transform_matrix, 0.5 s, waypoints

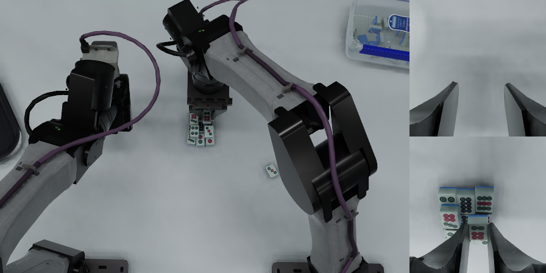R 314 -9 41, 12 2 -99, 0 -100 -2, 16. L 308 171 66, 69 0 -73, 0 -100 -1, 40. Camera -10 -15 860, 32 1 -95, 2 -100 -1
right matrix: 0.993 0.001 0.119 0.314 -0.001 -1.000 0.021 -0.009 0.119 -0.021 -0.993 0.041; gripper: 0.016
left matrix: 0.726 0.000 0.687 0.308 -0.004 -1.000 0.004 0.171 0.687 -0.006 -0.726 0.066; gripper: 0.040

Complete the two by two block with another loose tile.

right matrix: 0.995 0.001 0.101 0.314 0.001 -1.000 0.002 -0.010 0.101 -0.002 -0.995 0.027; gripper: 0.011
left matrix: 0.724 0.000 0.690 0.309 -0.004 -1.000 0.003 0.171 0.690 -0.005 -0.724 0.067
